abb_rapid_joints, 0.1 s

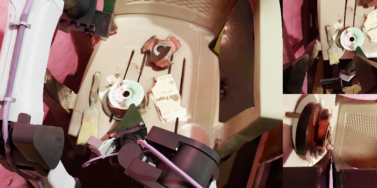R joints 63 115 13 85 36 -79, 261 47 60, 88 42 -23, 22 8 97, 2. L joints -3 104 117 -79 3 6, 373 154 266, 40 -8 -91, -18 -98 0, 87. Camera 13 1 801, 37 3 -93, 7 -100 0
T_ROB_R: MoveAbsJ [62.7,114.6,13.0,84.8,35.7,-78.9], vmax, fine, tool0;
T_ROB_R: g_MoveTo 1.5;
T_ROB_L: MoveAbsJ [-3.3,103.8,117.0,-79.5,2.8,6.3], vmax, fine, tool0;
T_ROB_L: g_MoveTo 86.7;

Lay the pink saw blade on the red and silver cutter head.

T_ROB_R: MoveAbsJ [63.2,117.2,11.3,86.4,36.4,-79.1], vmax, fine, tool0;
T_ROB_R: g_MoveTo 27.7;
T_ROB_L: g_MoveTo 86.9;
